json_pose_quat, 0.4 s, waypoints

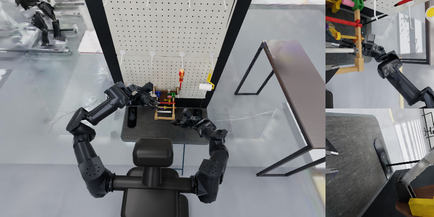R 556 -118 125, 28 83 -47, 92 -38 -13, 20. L 492 8 440, -2 -75 -66, -100 3 -1, 28. Camera -149 -43 1369, 55 1 -83, 3 -100 1
{"right": {"position": [0.556, -0.118, 0.125], "rotation": [0.329, -0.732, -0.449, -0.393], "gripper": 0.020}, "left": {"position": [0.492, 0.008, 0.440], "rotation": [0.292, 0.631, -0.657, 0.291], "gripper": 0.028}}

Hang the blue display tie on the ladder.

{"right": {"rotation": [0.329, -0.731, -0.449, -0.393], "gripper": 0.019}, "left": {"position": [0.500, 0.071, 0.393], "rotation": [0.235, 0.737, -0.486, 0.408], "gripper": 0.026}}
